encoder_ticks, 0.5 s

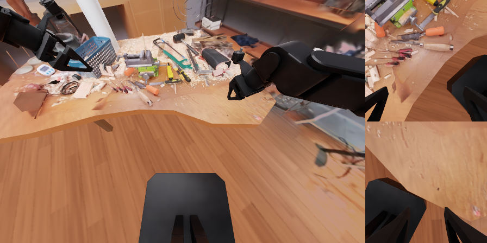R joints -69 48 79 -124 -72 -49 78, 508 -169 163, 28 14 -95, 44 -90 0, 45. L joints 44 -61 -23 93 81 -24 -85, 568 364 254, 40 -35 -85, -66 -75 0, 99. Torso joints 100. Base. Camera 216 26 465, 51 0 -86, 0 -100 0
1259,2589,2949,634,1233,1490,2932,45,2553,1351,1787,3106,2969,1773,1077,99,100,0,0,2048

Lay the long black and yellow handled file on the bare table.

1259,2589,2949,634,1233,1490,2933,45,2553,1351,1787,3106,2968,1773,1077,99,100,25,4,2044
